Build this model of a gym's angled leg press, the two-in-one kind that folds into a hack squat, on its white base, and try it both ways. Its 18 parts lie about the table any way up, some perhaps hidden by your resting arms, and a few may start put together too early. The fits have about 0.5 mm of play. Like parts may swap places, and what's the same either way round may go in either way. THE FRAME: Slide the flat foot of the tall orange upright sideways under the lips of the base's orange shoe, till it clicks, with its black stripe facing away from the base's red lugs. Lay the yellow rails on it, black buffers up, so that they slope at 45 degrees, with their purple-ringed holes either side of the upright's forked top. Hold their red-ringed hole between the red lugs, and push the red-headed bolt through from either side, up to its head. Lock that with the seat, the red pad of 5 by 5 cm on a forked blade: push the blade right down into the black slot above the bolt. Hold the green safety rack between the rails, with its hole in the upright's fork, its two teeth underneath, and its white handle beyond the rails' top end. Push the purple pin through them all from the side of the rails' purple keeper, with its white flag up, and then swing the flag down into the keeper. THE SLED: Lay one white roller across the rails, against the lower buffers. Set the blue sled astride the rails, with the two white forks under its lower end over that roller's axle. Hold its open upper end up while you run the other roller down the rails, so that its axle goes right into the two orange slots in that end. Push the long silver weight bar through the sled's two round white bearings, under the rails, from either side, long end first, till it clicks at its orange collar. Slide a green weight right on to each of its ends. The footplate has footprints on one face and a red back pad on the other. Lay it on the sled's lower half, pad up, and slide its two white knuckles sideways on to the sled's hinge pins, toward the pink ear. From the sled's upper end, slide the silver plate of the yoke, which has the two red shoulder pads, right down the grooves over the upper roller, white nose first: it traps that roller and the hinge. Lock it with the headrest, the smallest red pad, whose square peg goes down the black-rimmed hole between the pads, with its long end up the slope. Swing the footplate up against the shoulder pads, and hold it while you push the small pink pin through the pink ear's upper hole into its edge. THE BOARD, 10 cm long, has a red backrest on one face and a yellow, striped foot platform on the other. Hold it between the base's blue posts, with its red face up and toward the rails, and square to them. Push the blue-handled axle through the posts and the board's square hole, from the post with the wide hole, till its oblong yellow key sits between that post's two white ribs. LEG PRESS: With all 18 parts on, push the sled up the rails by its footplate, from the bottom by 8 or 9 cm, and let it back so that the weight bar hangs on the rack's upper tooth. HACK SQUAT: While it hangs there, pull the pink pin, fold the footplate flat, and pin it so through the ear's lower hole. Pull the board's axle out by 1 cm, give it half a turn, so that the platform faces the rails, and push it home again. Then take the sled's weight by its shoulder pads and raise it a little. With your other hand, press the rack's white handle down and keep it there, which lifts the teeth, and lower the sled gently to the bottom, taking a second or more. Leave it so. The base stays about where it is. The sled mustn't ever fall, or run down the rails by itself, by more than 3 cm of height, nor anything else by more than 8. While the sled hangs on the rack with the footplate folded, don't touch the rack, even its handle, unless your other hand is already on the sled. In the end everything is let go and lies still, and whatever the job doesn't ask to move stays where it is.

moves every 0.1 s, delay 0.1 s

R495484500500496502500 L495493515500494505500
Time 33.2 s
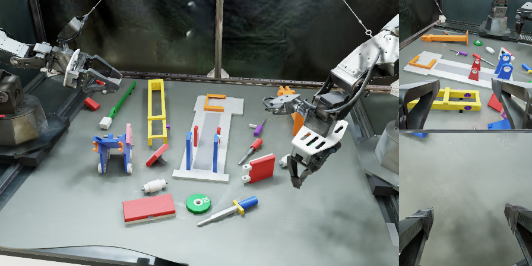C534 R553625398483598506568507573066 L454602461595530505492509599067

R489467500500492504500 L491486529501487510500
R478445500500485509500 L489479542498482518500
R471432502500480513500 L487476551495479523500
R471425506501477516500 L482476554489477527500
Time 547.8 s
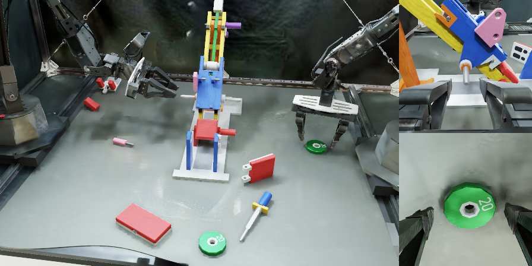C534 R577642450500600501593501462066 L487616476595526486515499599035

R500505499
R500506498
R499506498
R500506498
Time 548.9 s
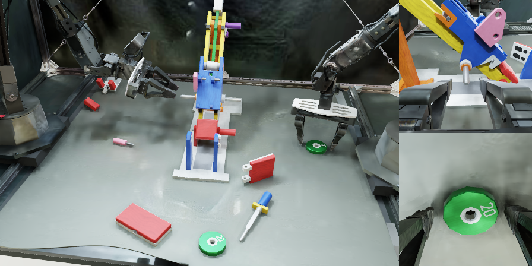C534 R577644450500600501592501462066 L487616476595526486515499599035

hold
R499499500500500500460
R499499500500500500460
R499500500500500500460
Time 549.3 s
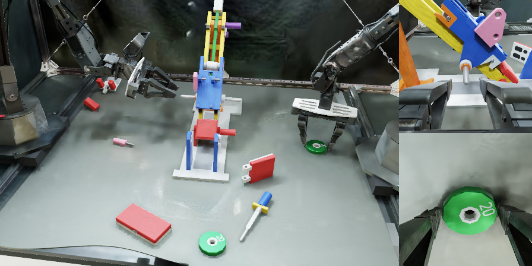C534 R577644450500600500592500462053 L487616476595526486515499599035

R499500501500500501460
R499500501500500501460
R499500500
hold
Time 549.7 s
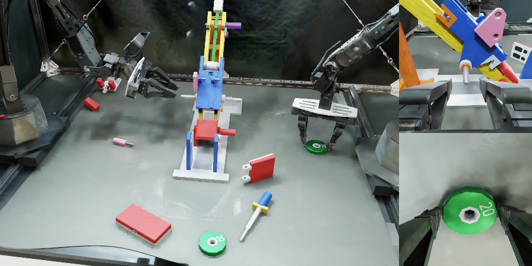C534 R577644450500600500592500462053 L487616476595526486515499599035

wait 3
R500492500 L497497515504494505500
R500485500 L494494530508489510500
R496472507503496502490 L492491547511482514500
R490462516506492504490 L493488560513477516500
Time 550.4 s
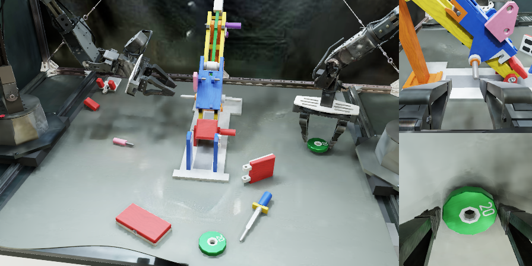C534 R577641450499600500593501462053 L485617482593536495507495600035

R481464539515483509490 L490484560511475517500
R475471558523475513490 L487480555508475517500
R473482569530471513490 L482476543504477517500
R473488571533471512490 L478474534501477517500
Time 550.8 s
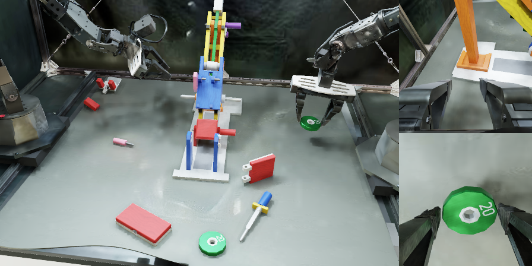C534 R572632463487598517598515488053 L480614502579555527480482596035

R472491563533470511490 L474473521497479516500
R474494554532469510490 L472472510494481516500
R473494537531467510490 L469473494488484515500
R471494525529466511490 L468473483486486515500
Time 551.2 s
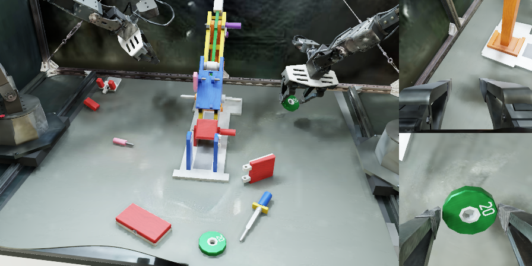C534 R563629484462582544591524534053 L469607510556572542460478589035

R468493507526464512490 L467471470483490514500
R468494493523462513490 L466470461481493514500
R470493478520463515490 L466469454480498514500
R474492468518464518490 L467468450481501513500
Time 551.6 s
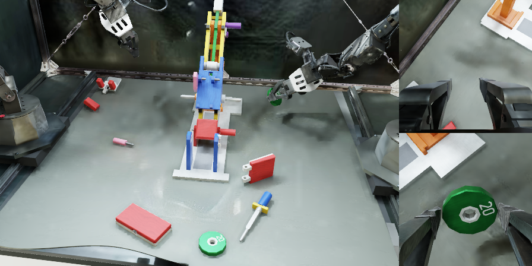C534 R552627487432560543563517576053 L455599499534589531452488587035

R480489462516467521490 L474472457484503510500
R484487458514470524490 L481476465488504507500
R491486464513477526490 L490484481494503503500
R495485471512484528490 L498490492
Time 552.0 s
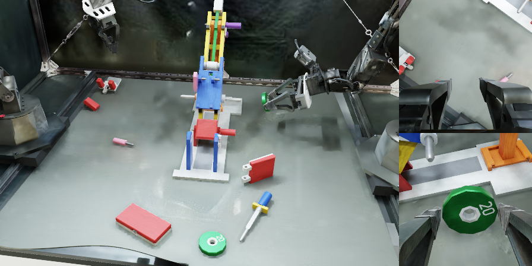C534 R545624475408533520523508597053 L445592486522597513454499589035

R488485485510493525490 L502493499
R478487493507498521490 L503494501
R475491497504499513490 L503494501
R478494499502499507490 L504494501
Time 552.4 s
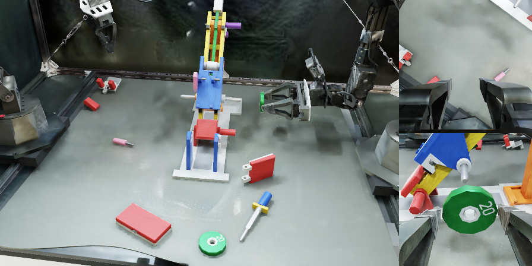C534 R540620469401505513513501599053 L445591484522597512454499589035

R483496503 L504494501
R484497503 L502496501
R489497502 L502497500
R493498500 L502497500
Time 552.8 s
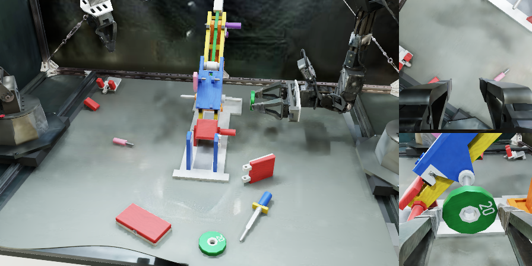C534 R534620470401501513513499599053 L445590484522597512454499589035

R497498500 L502497500
R497498499 L502497500
R497498499 L502497501
R497497499 L502497500
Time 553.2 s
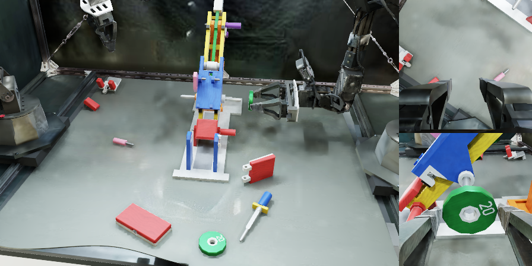C534 R534620470401501513513499599053 L445590484523597512455499589035

R497497499 L501498500
R497497499
R497497499
R498497499
R498497499
R498497499
R498497499
R498497499
R498497500
R498497500
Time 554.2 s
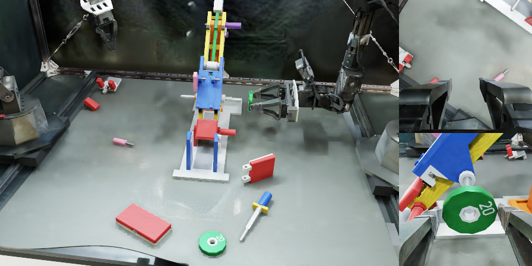C534 R534620470401501513513500599053 L445589484523597512455499589035

R499498500
R499498500
R499498500
R499498500
R499498500
R499498500
R499498500
R499498500
hold
R497499500
R495499500500500499490
R495500500
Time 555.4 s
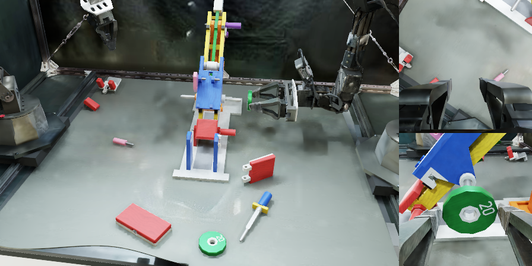C534 R533619470401501512512500599053 L445589484523597512455499589035

R496500501
R498500502
hold
hold
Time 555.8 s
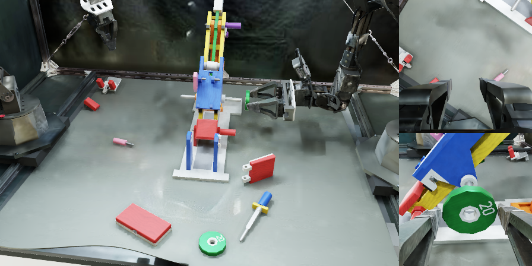C534 R531619470401502512512500599053 L445589484523597512455499589035

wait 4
R499500500
R498500500
R498500500
R498500499
R498500500
R498500500
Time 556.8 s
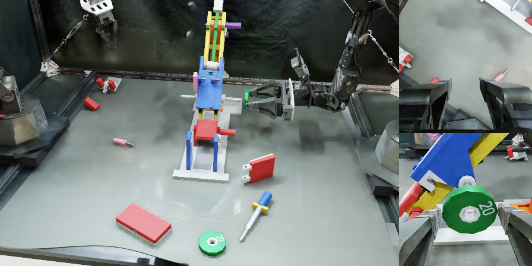C534 R531619470401502512512500599053 L445589484523597512455499589035

R497501499
R498501500
R498501500
R498501500
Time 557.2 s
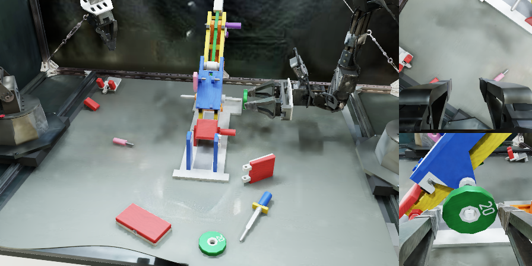C534 R530619470401501512512499599053 L445589484523597512455499589035

R497501499
R497501499
R498501499
R498501500
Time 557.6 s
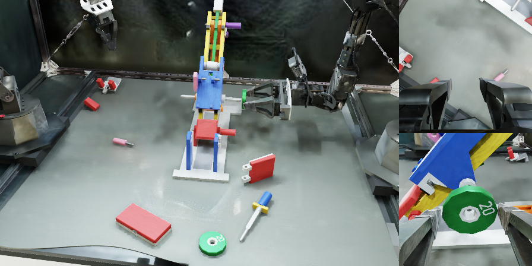C534 R529619471401502512512499599053 L445589484523597512455499589035

R498501500
R498501499
R497501499
R497502500
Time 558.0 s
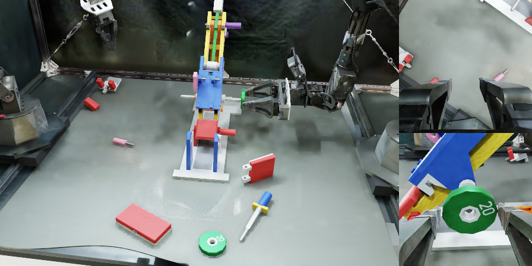C534 R529619471401501512512499599053 L445589484523597512455499589035

R497502500
R498502500
R497502499
R496502500
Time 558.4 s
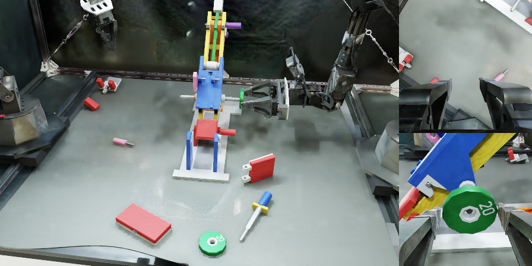C534 R528619471401502512512499599053 L445589484523597512455499589035

R495502500
R494502500
R494502500
R496502500
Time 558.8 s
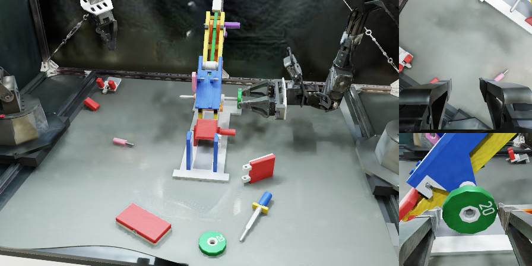C534 R526619471401502512512499599053 L445589484523597512455499589035

R496502501
R496502501
R494502501
R495502501
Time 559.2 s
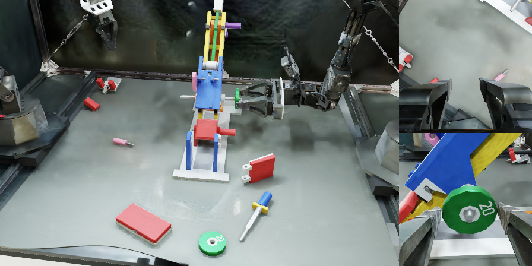C534 R525619471401502512512499599053 L445589484523597512455499589035

R496502500
R496502501
R494502501
R496503500
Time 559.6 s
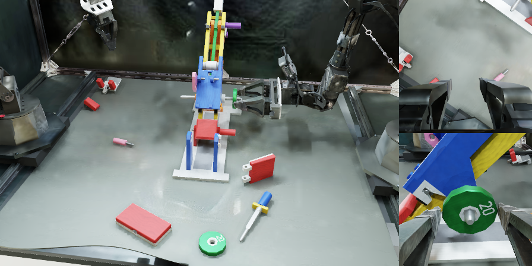C534 R523619471401502512512499599053 L445589484523597512455499589035

R496502501
R495502501
R494502501
R496502501
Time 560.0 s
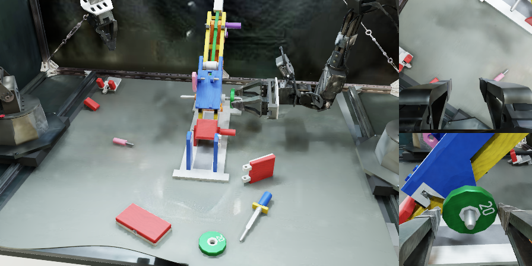C534 R522619471401502512512499599053 L445589484523597512455499589035

R496502501
R495502501
R494501501
R495501501
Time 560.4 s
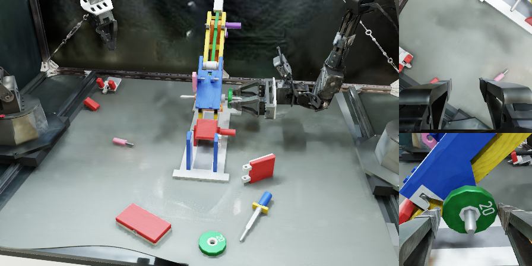C534 R520619472401502512512499599053 L445589484523597512455499589035

R495502500
R495501501
R496502500
R495502500
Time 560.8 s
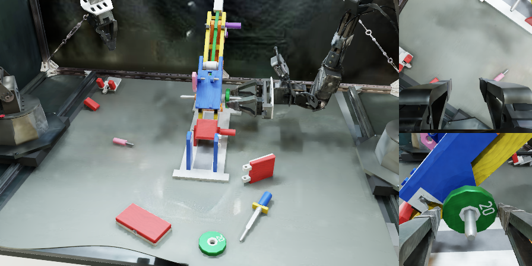C534 R519619472401502512512499599053 L445589484523597512455499589035

R494501501
R494501501
R494501501
R500500500
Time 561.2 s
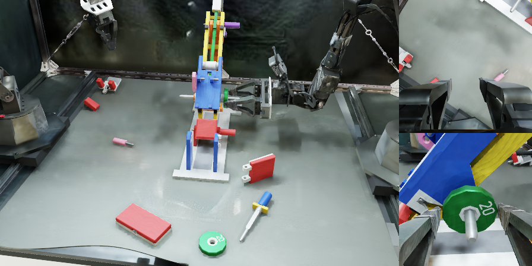C534 R518619472401502513513500599053 L445589484523597512455499589035

hold
R501500500
hold
R501500500500500500515
R501500501500501500515
R501500501500501500512
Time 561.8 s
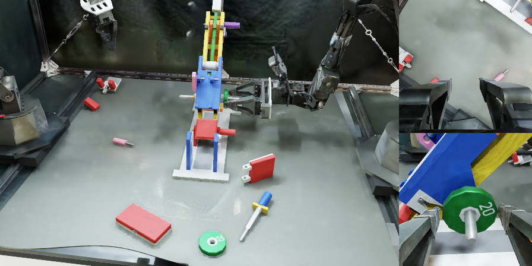C534 R518619472401502513513500599059 L445589484523597512455499589035

hold
hold
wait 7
R505501499
R509500497
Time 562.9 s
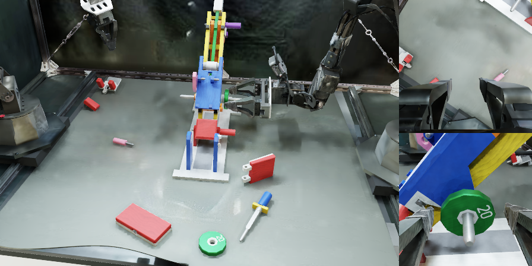C534 R518619472401502513513500599066 L445589484523597512455499589035

R510500499
R511500501
R511500503
R511500503
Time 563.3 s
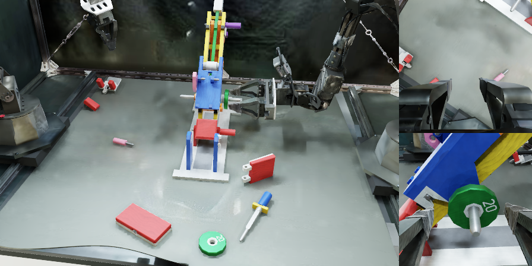C534 R521619471401502512512500599066 L445589484523597512455499589035

R510500503
R509501503
R507501503
R507501503
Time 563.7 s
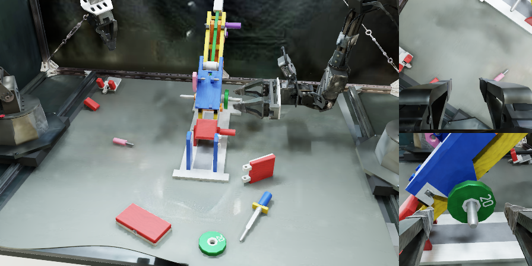C534 R523619471401502512512500599066 L445589484523597512455499589035

R507501502
R508501503
R508500503
R508500503
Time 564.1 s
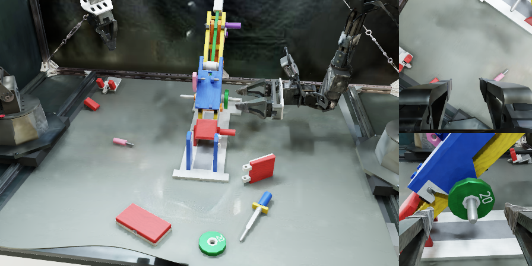C534 R525619470401502512512500599066 L445589484523597512455499589035

R508501503
R508501502
R508501503
R508501502
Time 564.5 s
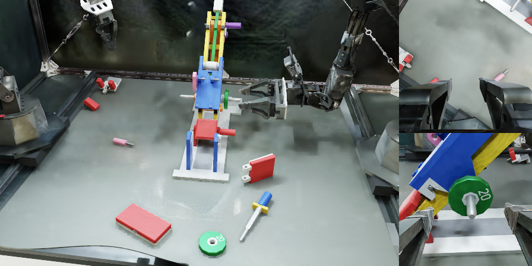C534 R527618470401501512512500599066 L445589484523597512455499589035

R507501502
R505502502
R504502503
R503502503
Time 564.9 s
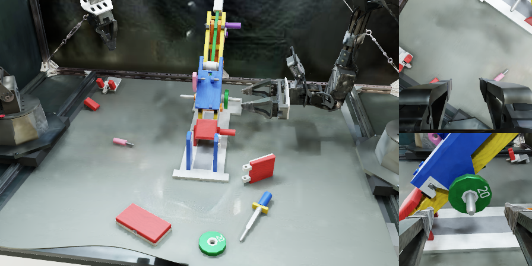C534 R528618470401501512512500599066 L445589484523597512455499589035

R503502503
R503502503
R503502503
R503502503
R503502503
R502502504
R502502504
R503502503
R503503503
R503502503
R503502503
R502502504
R502502503
R503502503
R503502503
R502502504
R502502504
R503502503
R503503503
R503502503
R503502503
R502502504
R512497508501502494500 L511488496501510502531
R522493512502502489500 L522476493502520504531
R519491526504507483500 L543471484504535505518
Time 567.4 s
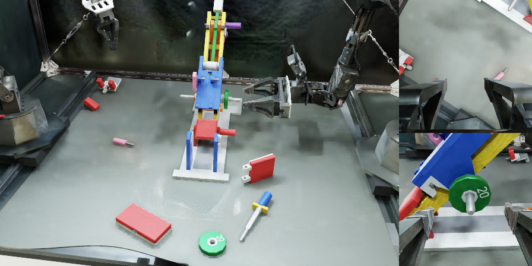C534 R530617471401505512512498599066 L447587484522597511462498592056

R511493535506510479500 L557474478505545505500
R507492544507515477500 L566481469505551505500
R506488553508519478500 L568487464506551505500
R511483557507522480500 L566494457506550505500
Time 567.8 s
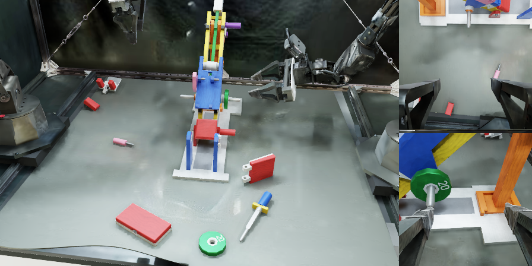C534 R535614482408528526523486596066 L467580476519598506518491598066

R515479557505524481500 L563499452505550504500
R521477551502526482500 L557504447504548503500
R524474545499526484500 L553508444504547502500
R527474532495524485500 L547512439504546502500
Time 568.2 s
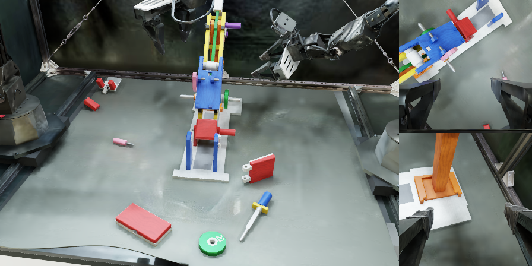C534 R542608500428546552544473586066 L489582458514599501573489567066

R529474522492523486500 L543514436503545502500
R529475507488520487500 L537517433503543501500
R527476494484518488500 L532519432503542501500
R526478477480515490500 L525521430502542501500
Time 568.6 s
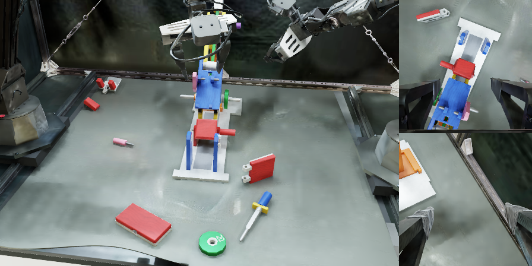C534 R553601504454564562560472575066 L504590436510600499598491516066

R525480466478511490500 L520523429502541501500
R524482452476507491500 L514525429501540501500
R524482443474505491500 L509527429501540501500
R523484439475503492500 L503529429501539500500
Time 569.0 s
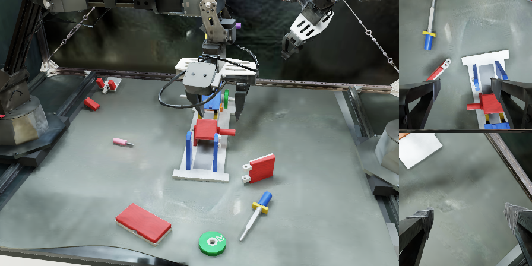C534 R563595490471584546567484573066 L512602412505600499593495463066

R522486440476501492500 L499530430501538500500
R518490453482500494500 L493532432500537500500
R514492463486499495500 L490534435500536501500
R507494481492499497500 L489533444499530500500
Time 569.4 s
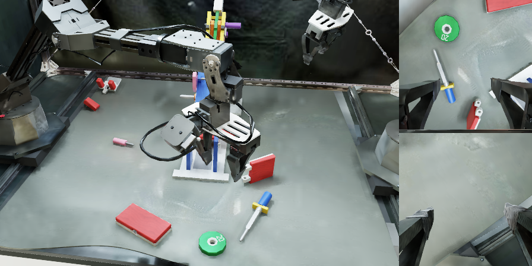C534 R572592470479595522567497574066 L510617388501600500565499424066

R501495494496500499500 L488533453499525500500
R497496501 L492525471499516499500
R497496503 L496518484498508499500
R497496504 L499506493498503499500
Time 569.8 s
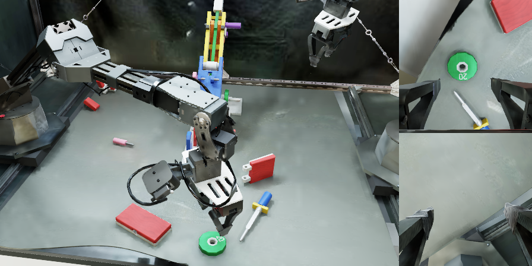C534 R573591466481597517567500574066 L506632373500600500541500409066

R497496504 L499498498
R497496504 L500492499
R497496504 L499491499
R497496504 L499490499
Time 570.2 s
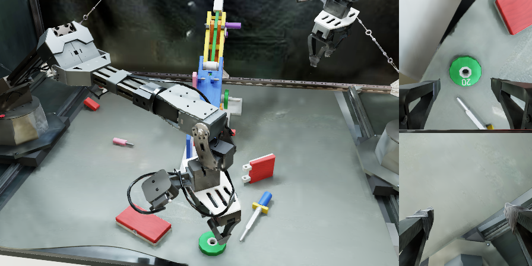C534 R573591465481597517567500574066 L506635373500600500539500408066

R497496504 L499490499
R497496504 L499489499
R497498504 L500489499
R499500502 L500489498
R500500501 L500489499
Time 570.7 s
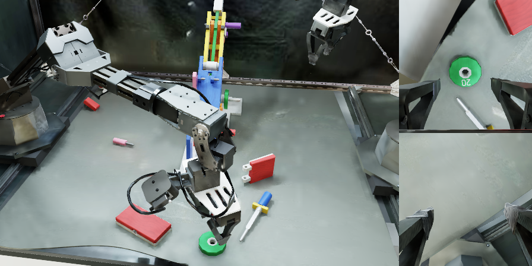C534 R573590466480597517567500574066 L506635373500600500539500408066

L501488499
L500488498
L500488498
L500488498
L501488499
L500488498
L500488498
L501488499
L501489499
L501488499
L501488499
L500488498
L500488498
L501489499
L501489499
L501491499
L500494498
L501496499
L500497499
L500499499
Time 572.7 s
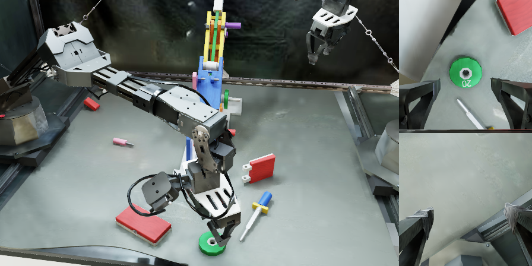C534 R573590466480597517567500574066 L506636372500600499539500408066

L499499500
L499501500
L499502500
L499501500
